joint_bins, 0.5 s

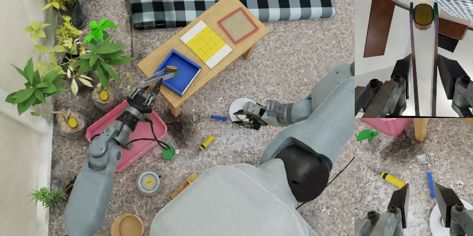R joints -107 -10 -11 112 55 30 12, 203 -353 190, 52 37 -77, 58 -82 -1, 32. L joints 34 -63 32 -89 128 -1 -19, 449 -197 364, 30 -95 -8, 90 31 -30, 29. Camera 96 18 1436, 19 -16 -97, -65 -76 0

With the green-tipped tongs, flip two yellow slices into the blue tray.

128 128 128 128 128 128 128 82 119 111 138 159 159 162 118 48
